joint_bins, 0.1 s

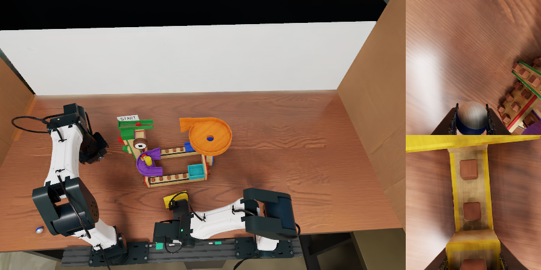R joints 87 92 47 -34 24 71, 88 31 35, 41 11 -90, 27 -96 0, 31. L joints 15 91 83 -73 4 -24, 303 324 178, 16 -2 -99, 60 -79 12, 23. Camera -150 -30 964, 56 -2 -83, -4 -100 0

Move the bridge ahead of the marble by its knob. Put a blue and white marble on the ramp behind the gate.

128 128 128 128 128 128 0 125 126 134 126 127 139 40
